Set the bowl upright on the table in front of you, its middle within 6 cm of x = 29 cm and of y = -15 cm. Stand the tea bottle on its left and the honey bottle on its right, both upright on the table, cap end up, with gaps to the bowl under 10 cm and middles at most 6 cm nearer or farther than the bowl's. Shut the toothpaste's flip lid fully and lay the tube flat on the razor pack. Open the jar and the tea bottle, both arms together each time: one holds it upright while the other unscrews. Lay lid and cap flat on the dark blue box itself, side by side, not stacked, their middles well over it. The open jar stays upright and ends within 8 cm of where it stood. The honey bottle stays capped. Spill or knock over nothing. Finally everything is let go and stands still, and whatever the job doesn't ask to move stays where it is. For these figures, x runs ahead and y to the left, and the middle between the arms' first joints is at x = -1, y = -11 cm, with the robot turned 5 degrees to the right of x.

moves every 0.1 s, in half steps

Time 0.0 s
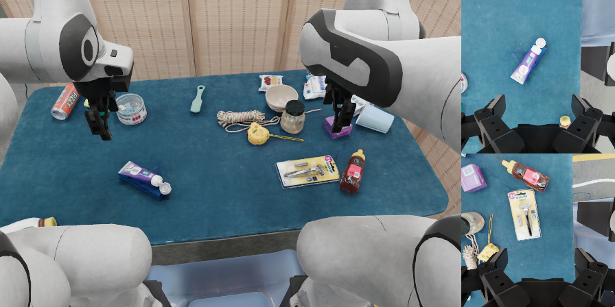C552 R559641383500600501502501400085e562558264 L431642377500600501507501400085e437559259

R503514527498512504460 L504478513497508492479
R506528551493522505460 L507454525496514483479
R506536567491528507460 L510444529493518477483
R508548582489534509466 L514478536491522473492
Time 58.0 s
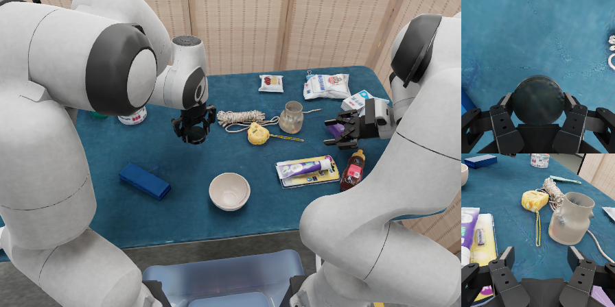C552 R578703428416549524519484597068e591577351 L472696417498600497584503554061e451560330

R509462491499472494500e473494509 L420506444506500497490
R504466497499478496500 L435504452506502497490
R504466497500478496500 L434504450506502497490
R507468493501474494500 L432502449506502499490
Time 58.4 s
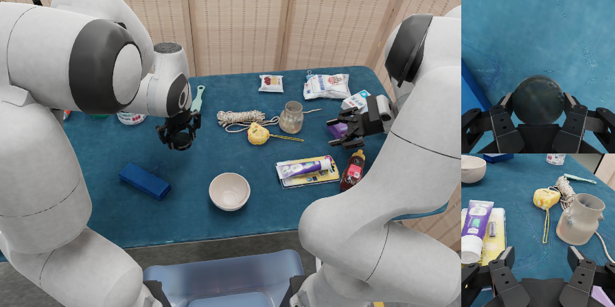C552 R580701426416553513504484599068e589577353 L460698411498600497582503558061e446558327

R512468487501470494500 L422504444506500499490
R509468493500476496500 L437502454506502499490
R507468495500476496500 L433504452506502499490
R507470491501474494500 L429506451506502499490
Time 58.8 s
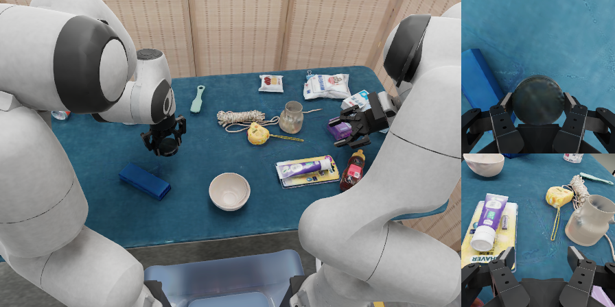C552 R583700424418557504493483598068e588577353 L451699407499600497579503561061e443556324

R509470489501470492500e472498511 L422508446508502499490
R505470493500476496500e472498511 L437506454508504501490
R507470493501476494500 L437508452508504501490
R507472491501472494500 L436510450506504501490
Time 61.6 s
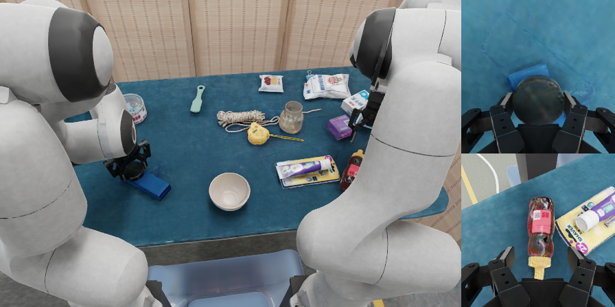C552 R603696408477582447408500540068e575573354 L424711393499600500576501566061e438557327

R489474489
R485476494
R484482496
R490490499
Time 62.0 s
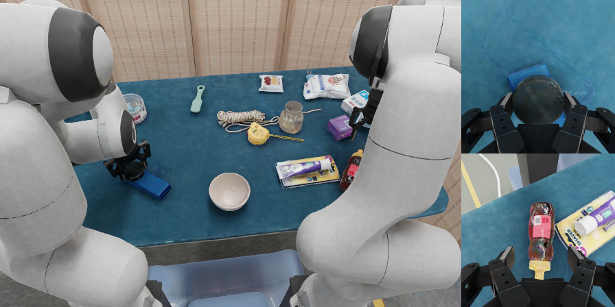C552 R602692406478582448408500540068e573570352 L424711393499600500576501566061e438557327

R494498499
R500504502
R502506502
R501506504
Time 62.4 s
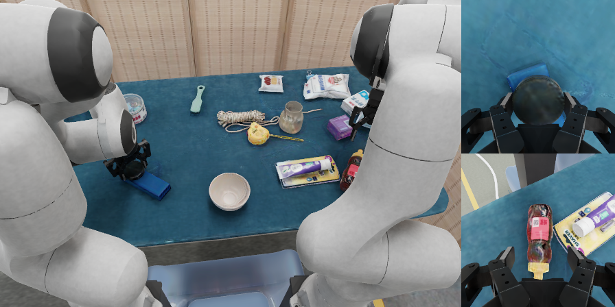C552 R601692406476583449409499541068e573569351 L425710393499600500576501566061e438557326

R501504504
R501504504
R501504504
R501504504
R501504504
R501502504
R501502506
R501500506
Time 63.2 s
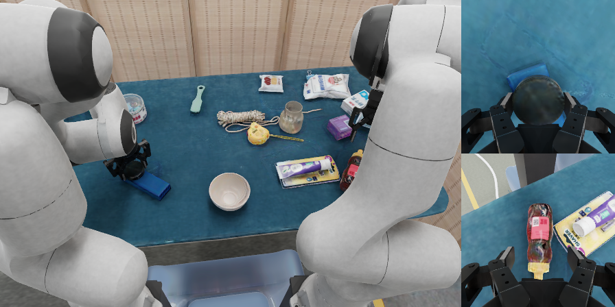C552 R601693406476583449409499541068e573570351 L425710393499600500576501566061e438557326

R501498504
hold
hold
hold
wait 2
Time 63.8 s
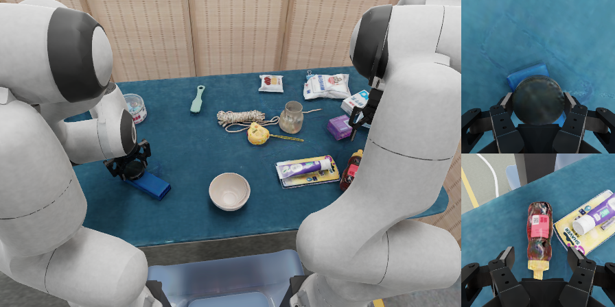C552 R602693407477583449409499541068e573570351 L425710393499600500576501566061e438557326

R492524481 L500500498500500500524
R486548466 L500500498500500500524
R480570451 L500500498500500500524
R480564453 L500500498500500500516
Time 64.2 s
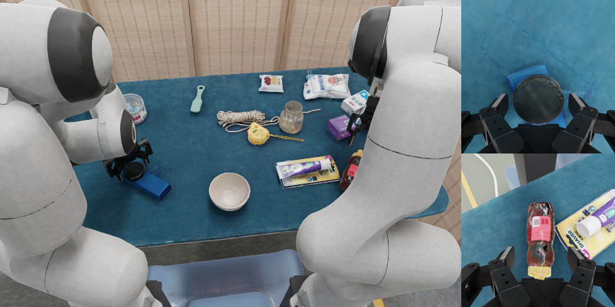C552 R601698403476582448409500541068e573571352 L425710393499600500576501566081e438557326

R476568451500502500500 L500500498500500500507
R474568450
R475562455
R479556457 L500484498
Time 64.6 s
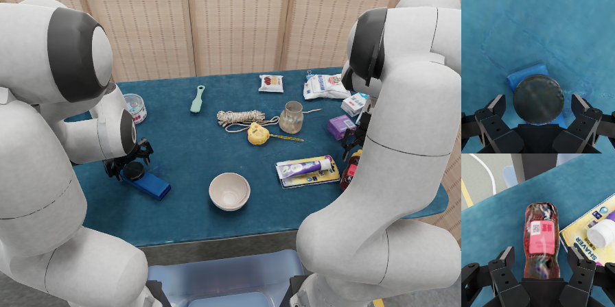C552 R598708397476581447409500542068e573572354 L425710393499600500576501566085e437557326

R480548463 L500468498
R485530476 L497442496500504500500
R490518485 L495422493500510500500
R493508493 L488408486500524500500
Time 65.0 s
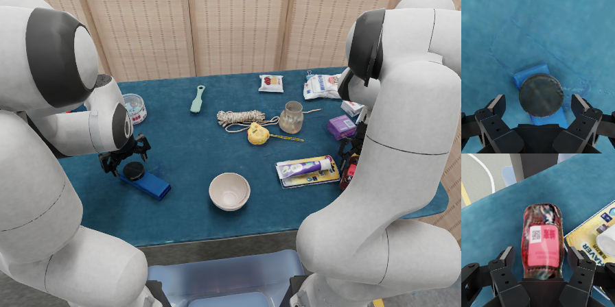C552 R596713393476581447410501543068e573573355 L423705393499600499577501564085e435555321

R493504495 L482402480502536500500
R492502497506498501494 L473402471502546500500
R493502495506498501494 L466406464502552500500
R493500495504498500460 L455418454502556498500
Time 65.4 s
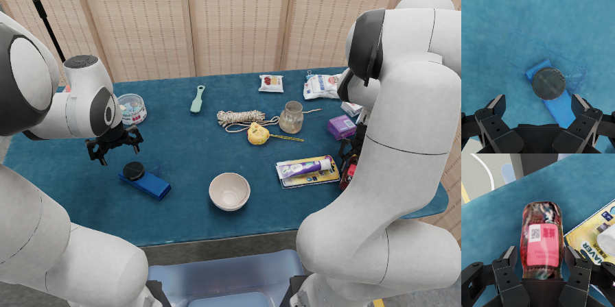C552 R596714393476582448409500542060e573573355 L419690391499600499589502546085e428551303

R495498493502498500460 L446428449504558499500
R497494496502500500460 L439444442504558499500
R499494496502500500460 L433456439504558500500
R498496498500500500460 L431466437502560500500
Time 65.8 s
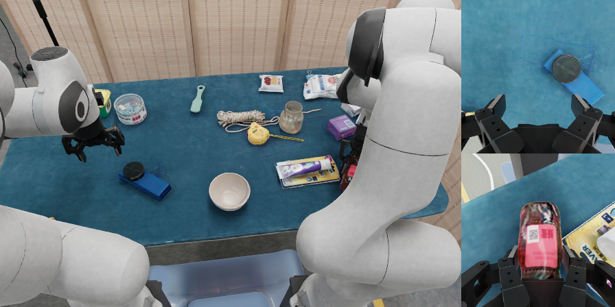C552 R596714393476582449409500542052e572572354 L409681384500600499598501521085e423552288

R498496498500500500460 L429474437502560500500
R500480502 L427482437502560500500
R502464502 L427486439504558500500
R502436502 L429490441504556502500
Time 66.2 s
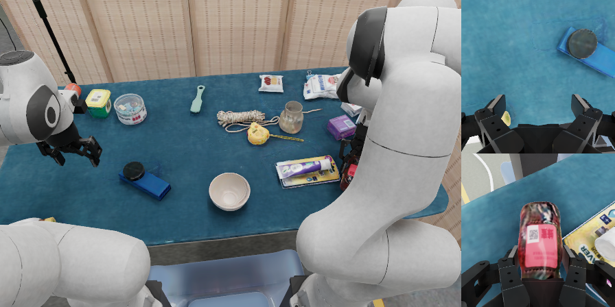C552 R595713393476583449409499542052e572572353 L399678376500600499600500496085e421554278

R502412498 L432494443504554502500
R503414494 L451496456502544502500
R505436491 L449498455502546502500
R510462487494500497490 L441500453502550502500
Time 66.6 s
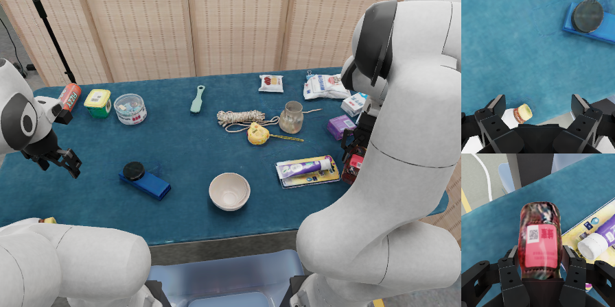C552 R594703395474584452409496542052e572567347 L390677369501600500597500474085e420556270

R510482483493500495490 L430502447502556502500
R512492483491498495490 L422504442502558502500
R512494485491498495490 L418504442502558502500
R513494490491498495490 L418502444502558502500e485524454
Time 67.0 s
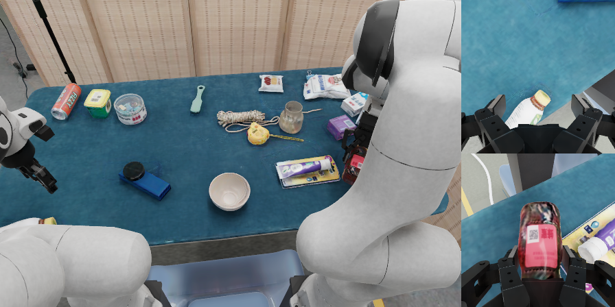C552 R594702393475583451409497542052e571566346 L379678359501600500585499447085e419558264

R511494493493500495490 L416504445501558504500e483522460
R508494499494500497490 L416504447501558504500
R506496503 L418510448501558504500
R503498506 L418514448500558504500
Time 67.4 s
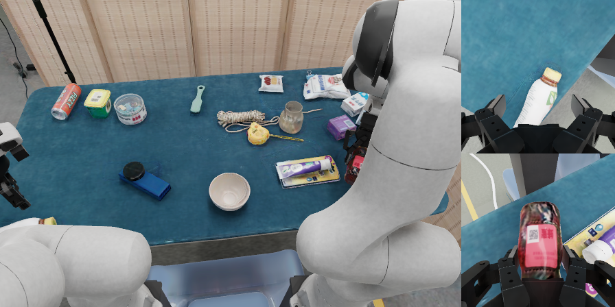C552 R595701392476582449409499542052e571566346 L367680351501600501567500426085e417561259

R503500506 L440510464500542504500
R501502504 L445516469500540504500
R502504502 L451520474500540504500
R502506500 L451522476500540504500
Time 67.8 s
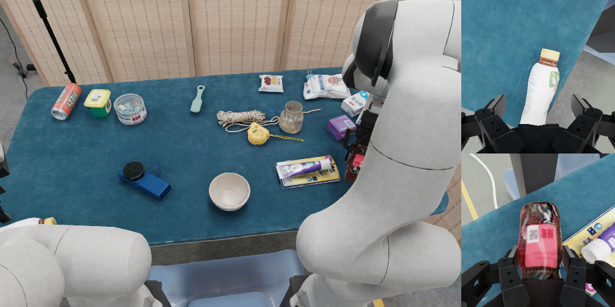C552 R595700393476582449409499542052e571566346 L360682345502600501552500415085e415562257

R502506500 L460518485500528504500
L463518491499526506500
L466518496499524508500
L466518498499524508500
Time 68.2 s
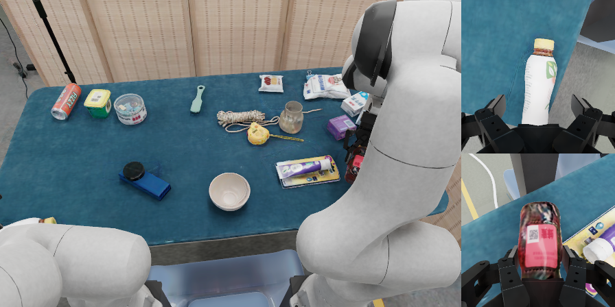C552 R596701393476582448409500542052e571566347 L357684342503600501544500410085e413563257

L466518498499520508500
L466518498501518508500
L466518498501518508500
L468516498501518508500
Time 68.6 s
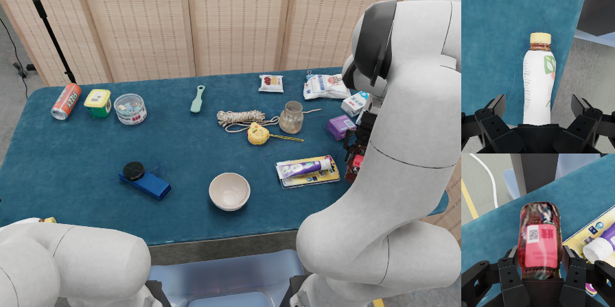C552 R596701393476582448409500542052e571566347 L355687340504600501536500407085e411564257

L468516498499518508500
L471512503499514508500
L475508505499510508500
L477506507501508508500
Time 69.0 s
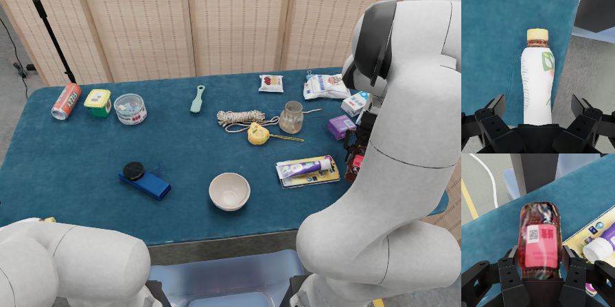C552 R596701393476582448409500542052e571566347 L354688339504600501533499406085e410564257

L477504505501508508500
L479504506501508508500
L479504506501506508500
L483504504499504508500
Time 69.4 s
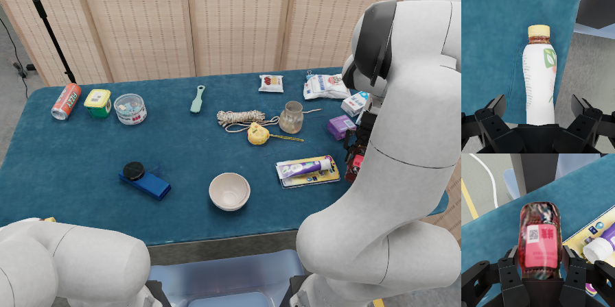C552 R596701393476582448409500542052e571566347 L352688340502600502531501405085e410564258

L490502503497504506500
L494502501
hold
hold
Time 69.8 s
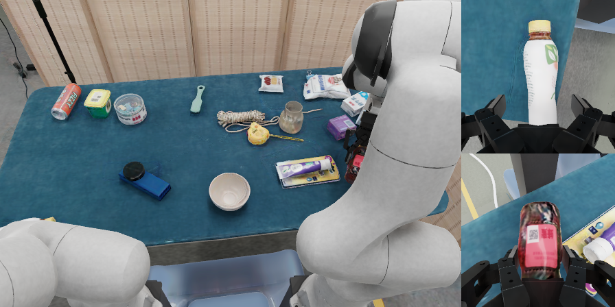C552 R596701393476582448409500542052e571566347 L351689340500600500529500404085e410563260

hold
hold
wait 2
R492490497506496503490 L502528500502498498500
R486482496511490507490 L504558499
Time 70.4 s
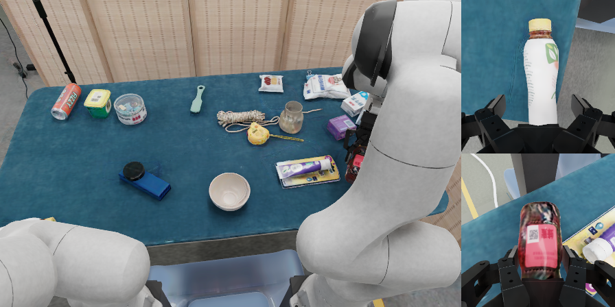C552 R596701393476582449409499540052e571566346 L350690340500600501530501405085e408563261

R481474494515486510490 L506586497500496498500
R479476493515488508490 L509576495
R471482492519484510490 L509578495
R463490491525480513490 L504580497496496503500
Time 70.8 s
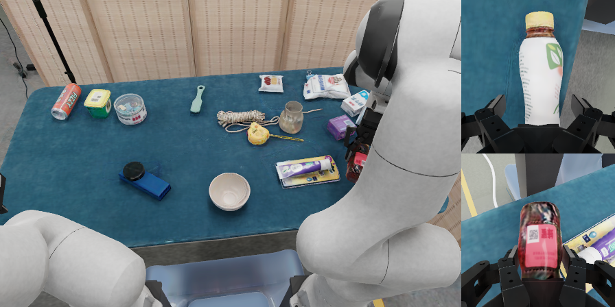C552 R594697392475584452406491533052e571563342 L351702340502600503530502404085e401563268

R461496493525480513490 L504578497496494503500
R453498490528478518490 L502566498496494503500
R447498491532474522490 L500554502498494502500
R445498491535470524490 L498534504
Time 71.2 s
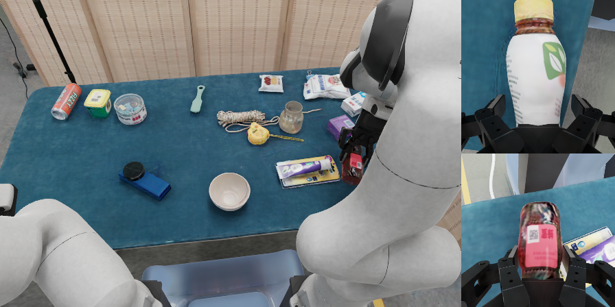C552 R588696391474587458404479517052e570560336 L352713338500600501529501404085e394565274

R443496489537468525490 L497520506
R443494487540468523490 L499510508502494500494
R443494487540470523490 L501506508502494498494
R445494487539470525490 L503504508502494498489
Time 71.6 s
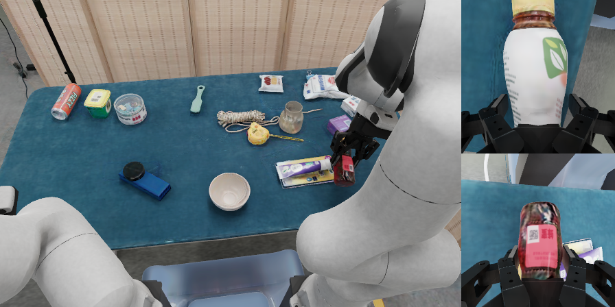C552 R580695389469589468406465495052e568556329 L351714338500600501530501405077e392566275

R445494487539470525490 L505504509500494498493
R449496488540468523490 L505506509500496498460
R449496488540468523490 L503504506500498498460
R449496490540468523490 L502504502500498500460
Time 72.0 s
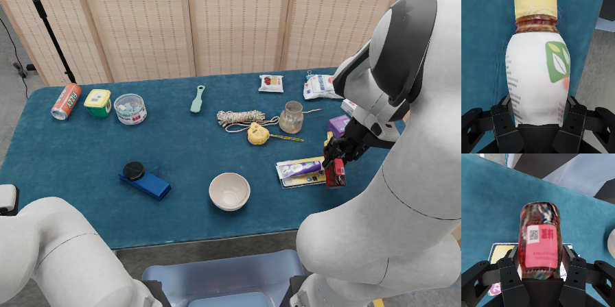C552 R573694387461589477415456472052e567554323 L351714339500600501532501405058e391567275

R449496490540470523490 L500502500500500500460
R451496490538470523490 L500502498498500500460
R451496490538470521490 L500500500498500500460
R451496492538470521490 L500484500498500500460
